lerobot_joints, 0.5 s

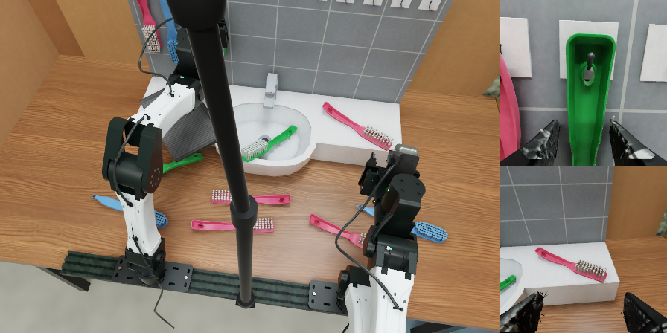R joints -5 28 34 -22 0 0, 254 -277 286, 96 -10 -25, -11 -99 -1, 57. L joints -10 108 86 32 -7 1, 585 167 390, 98 -5 17, -5 -100 1, 43. Camera -210 -34 981, 51 7 -86, 13 -99 0
{"right_j1.pos": -4.8, "right_j2.pos": 27.8, "right_j3.pos": 34.5, "right_j4.pos": -21.7, "right_j5.pos": 0.3, "right_j6.pos": 0.3, "right_grip.pos": 59, "left_j1.pos": -9.6, "left_j2.pos": 108.3, "left_j3.pos": 86.3, "left_j4.pos": 31.8, "left_j5.pos": -7.2, "left_j6.pos": 0.6, "left_grip.pos": 44}

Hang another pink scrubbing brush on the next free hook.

{"right_j1.pos": -4.8, "right_j2.pos": 27.8, "right_j3.pos": 34.5, "right_j4.pos": -21.7, "right_j5.pos": 0.3, "right_j6.pos": 0.3, "right_grip.pos": 58, "left_j1.pos": -10.9, "left_j2.pos": 92.1, "left_j3.pos": 69.8, "left_j4.pos": 28.2, "left_j5.pos": -5.5, "left_j6.pos": 3.2, "left_grip.pos": 61}
